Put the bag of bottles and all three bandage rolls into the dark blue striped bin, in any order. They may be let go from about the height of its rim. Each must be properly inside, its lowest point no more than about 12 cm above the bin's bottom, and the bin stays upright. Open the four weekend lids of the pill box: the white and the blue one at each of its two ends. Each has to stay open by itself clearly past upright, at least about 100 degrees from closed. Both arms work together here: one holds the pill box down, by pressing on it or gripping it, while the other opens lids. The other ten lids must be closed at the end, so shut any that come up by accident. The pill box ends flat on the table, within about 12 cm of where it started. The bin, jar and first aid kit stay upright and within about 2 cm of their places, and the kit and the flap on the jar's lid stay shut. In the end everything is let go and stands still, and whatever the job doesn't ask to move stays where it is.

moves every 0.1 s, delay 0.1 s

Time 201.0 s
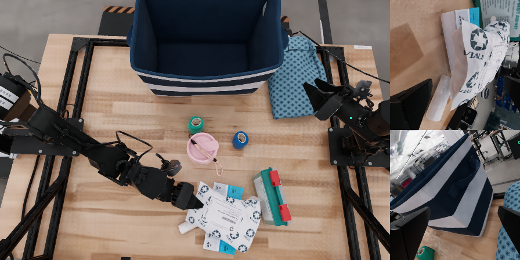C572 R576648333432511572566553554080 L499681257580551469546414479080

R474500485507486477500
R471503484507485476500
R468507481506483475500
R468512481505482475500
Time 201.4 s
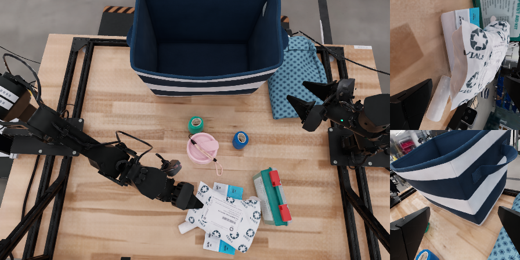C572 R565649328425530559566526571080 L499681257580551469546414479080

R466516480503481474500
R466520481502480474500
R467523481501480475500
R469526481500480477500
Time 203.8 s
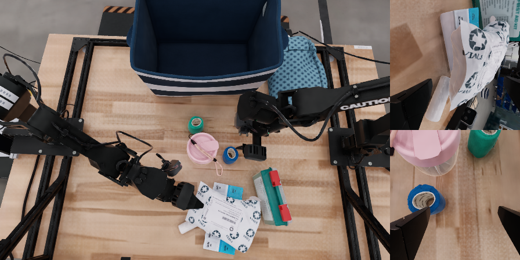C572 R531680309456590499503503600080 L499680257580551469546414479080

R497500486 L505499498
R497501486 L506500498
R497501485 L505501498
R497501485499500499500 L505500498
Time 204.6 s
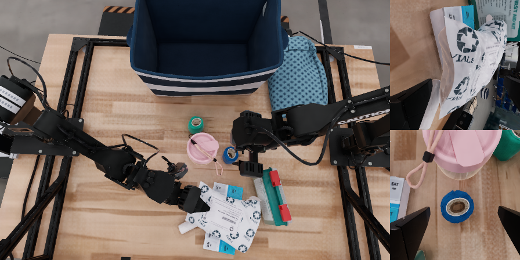C572 R528681298456590498503503600080 L503680255580551469546414479080

R498511498 L503503499
R498509498 L504502499
R498509498 L503502499
R499508498 L502503499
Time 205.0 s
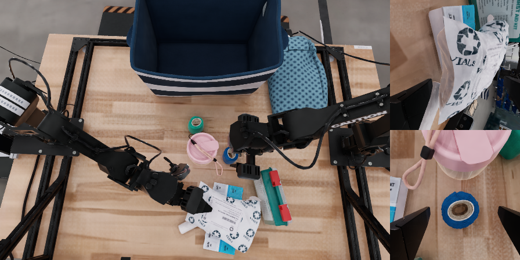C572 R527685297456590498503503600080 L504681255580551469547414479080

R499507499 L502502499
R499506499 L502501499
R499506498 L502501499
R499506499 L501502500
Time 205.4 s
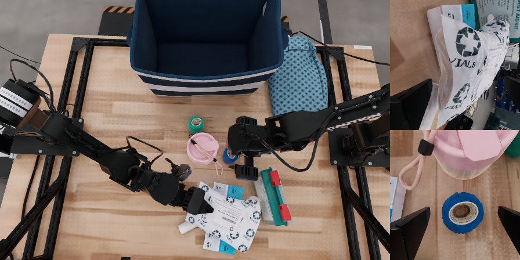C572 R526687297456590498503503600080 L505682254580551469546414479080

R499505499 L501502500
R500505500
R500505500 L501501500
R500504500 L501501499
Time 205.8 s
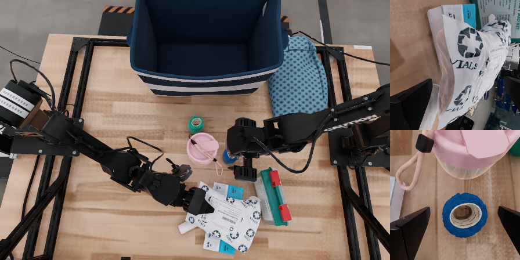C572 R526689296456590498503503600080 L506682254580551469547414479080

R500503500 L501502499
R500503500 L501501500
R500503500 L501501500
R500503500 L501501500
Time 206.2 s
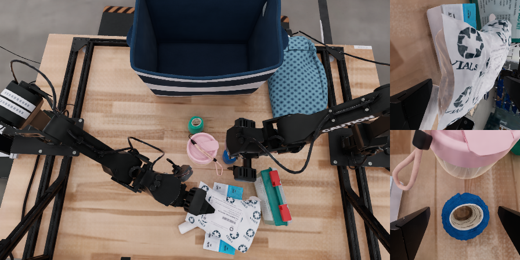C572 R526690296456590498503503600080 L506682254580551469547414479080

R500503500 L501500499
R500504500 L501501500
R500504500 L501501500
R500503500 L501501499
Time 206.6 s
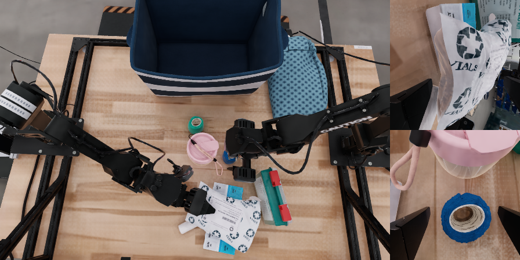C572 R526691296456590498503503600080 L507682254580551469546414479080

R500503500 L502500499
R500502500 L501502500
R500502500
R500503500
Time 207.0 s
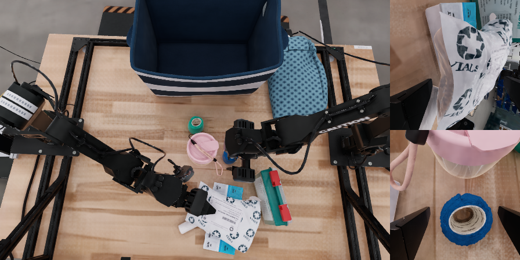C572 R525692296456590498503503600080 L507683254580551469546414479080

hold
hold
hold
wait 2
R500500500500500500460 L500500500500500500460
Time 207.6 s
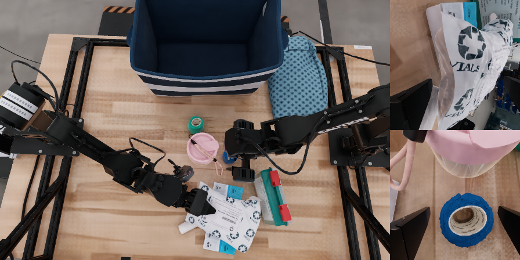C572 R525692296456590498503503600080 L507683254580551469547414479080

R500500500500500500460 L501500500500500500460
R501500500500500500460 L501500500500500500460
R500500500500500500460 L500501500500500500460
R500499500500500500460 L500500500500500500460
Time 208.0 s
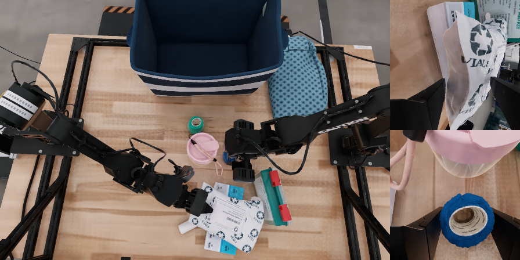C572 R525692296456590498503503600048 L507682253580551469546414479048

R500500500500500500460 L500501500500500500460
L500501500500500500460
L499501501500500501460
hold
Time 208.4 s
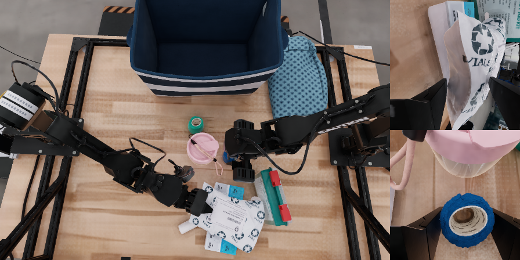C572 R525692296456590498503503600048 L507682253580550469546414479046

hold
hold
R501490501 L499490500
R502481502 L498479501
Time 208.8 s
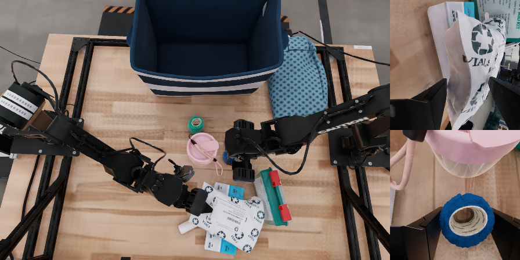C572 R526692296456590498503503600048 L507682254580551469546414479045

R503473506 L498466501
R505471510 L497460501500500499460
R506469512 L496457501500500499460
R507467512 L497455501500499499461
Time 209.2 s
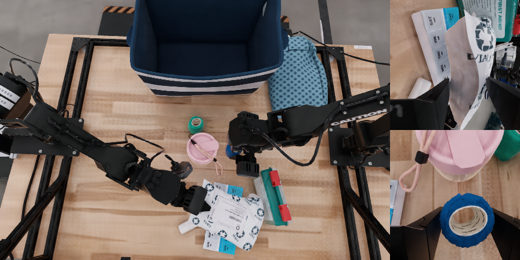C572 R527682299456590499504503600048 L506671254579552469548415478039

R508462515 L493452512502495500462
R509459517 L487451522504491502462
R509457518 L485451530506488503490
R509456520 L485451530506488502490
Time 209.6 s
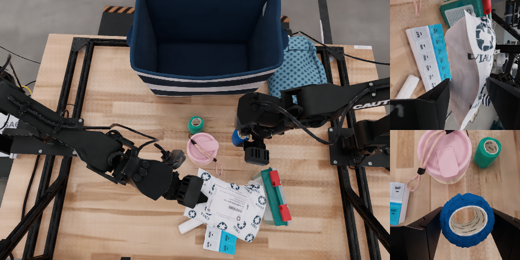C572 R530667305456590499504503600048 L502654260580556478551417478039

R509458521501501500490 L485451531505490502490
R508458522 L484452530505491502490
R508460525 L486451532504493501490
R508460526500501501490 L487451533503494500490
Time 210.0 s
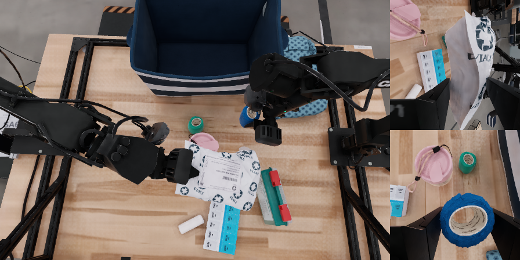C572 R533650314456590500505503600048 L497636273580560494557421478039

R508461527 L488452533501496500490
R507462528500502501490 L488452533
R506462528 L489452534
R507462529500502500490 L489452533
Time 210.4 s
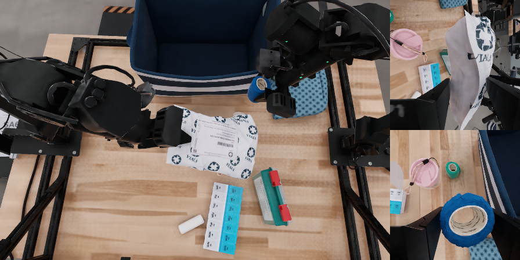C572 R536634325455589500507503600048 L494618286579561499559422480038

R507463528 L490453533
R506465527500502500490 L489455532
R504471521 L491464525
R504478517 L493472518
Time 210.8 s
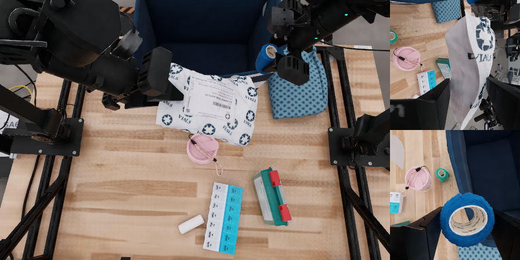C572 R539620336455589501509504600048 L490601299580560499559422481038

R502489507 L497485508
R501497502 L498493502
L500498499
L499497500
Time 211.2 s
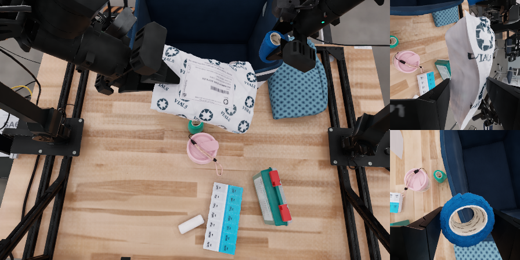C572 R540616339455589500509504600048 L489596302580561498559422480038

L499497500
L500497500
L500498500
hold
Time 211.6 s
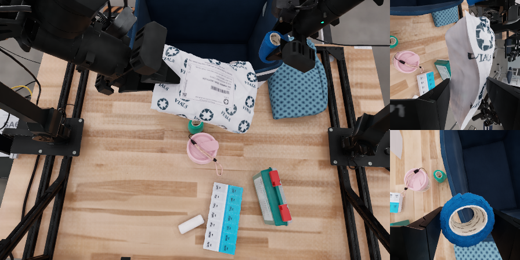C572 R540616339455589500509504600048 L490596302580560498559422480038

hold
hold
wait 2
R492510520
R481529560500501501490
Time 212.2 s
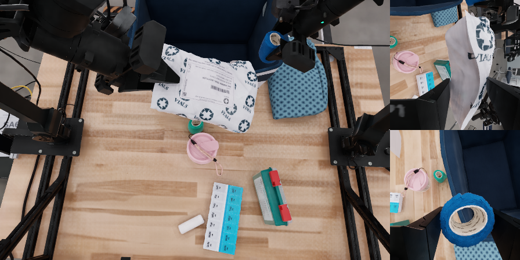C572 R539616340455589500509504599048 L489595302580560498559421481038

R482537572
R492524543
R498505509
R499498498
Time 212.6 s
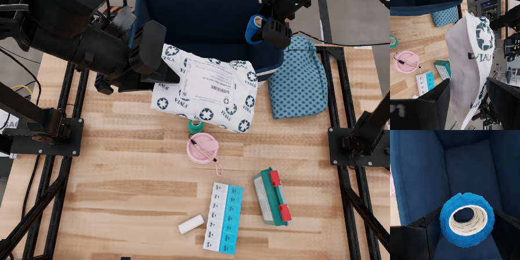C572 R535627360454589500510505599048 L489595302580560498559421481038

hold
hold
hold
L502503511503497501490
L506510542507488502490
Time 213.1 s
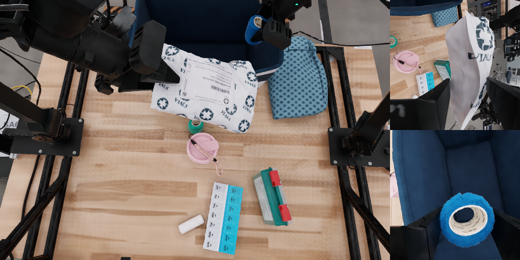C572 R535626359454589500509505599048 L490595303580560499559421480038

L507518579512479504490
L500526603515473508490
L488527608516472510490
L480523593513476510490
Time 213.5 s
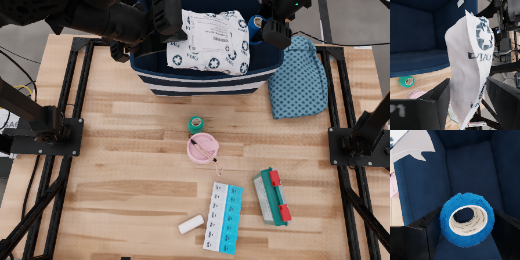C572 R535626359454589500509505599048 L492603335571563531569429486038

L482515561508484507490
L490507526503493503490
L498501505
L500499500
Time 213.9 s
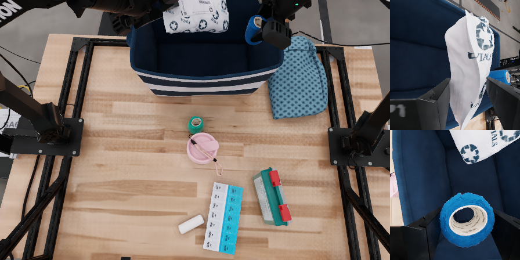C572 R535627359454589500509505599048 L487609356559564550576435493038

hold
hold
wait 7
R500499500500501500532 L501500499500500500532
R500500500500501500532 L500500500500500500532
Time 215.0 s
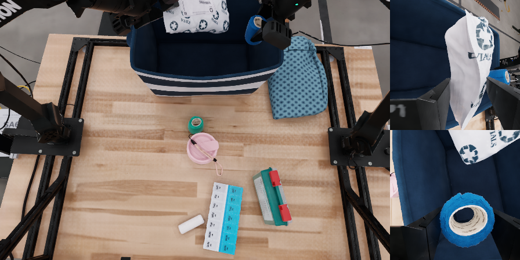C572 R535627359454589500510505599049 L487609356559563550576435493039

R500500500500500500528 L500500500500500500528
R500500500501500500509 L500501501500500500508
hold
hold
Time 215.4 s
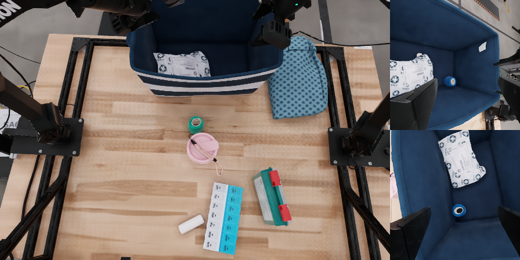C572 R535626359454589501510505599079 L487609356559563550576435493068

hold
R502492492499503499500 L502494493
R504485484499505499500 L505487486
R504480481499507499500 L506483483499500501500
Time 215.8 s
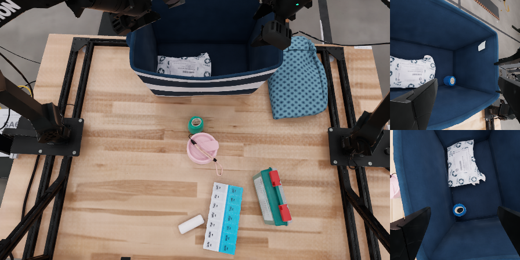C572 R535625357455589501512505599079 L488607354559563550576435492068

R504481482499508498500 L506485484
R503489490499505499500 L503491491
R501497496 L501498498
hold
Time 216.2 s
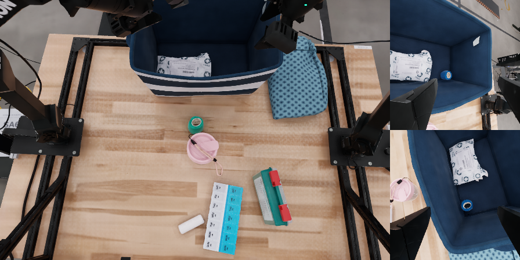C572 R536618351456590504521506598079 L489602349559564549576436493068

hold
hold
hold
L507506494500503502500
L526523476498513506500
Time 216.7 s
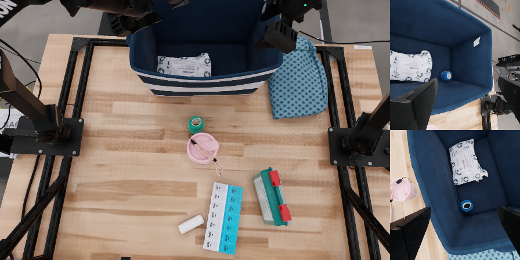C572 R536619351456590504520506598079 L490602349559565549576436493068

L548546449495525512500
L561569420493536518500
L559587394492543521500
L544598374491548523500
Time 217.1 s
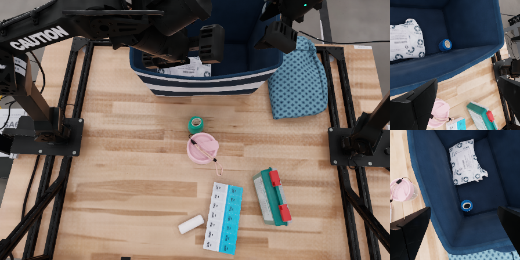C572 R536619351456590504520506598079 L507623324559578522580450467068

L522564419494530515500
L506563415494530514500
L494578395493537517500
L491561415494529514500
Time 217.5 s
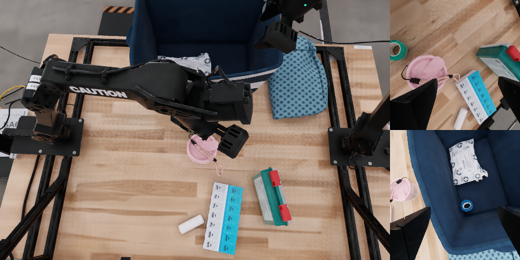C572 R536619351456590504520506598079 L512653285541591489565463434068

L480556427495526513500
L472557426494526513500
L462562420494529514500
L472538452496518509500
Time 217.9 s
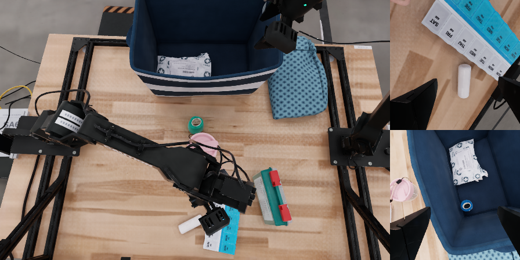C572 R536619351456590504520506598079 L500679251511595470540468414068

L491513485499506503500
L499502497
hold
hold
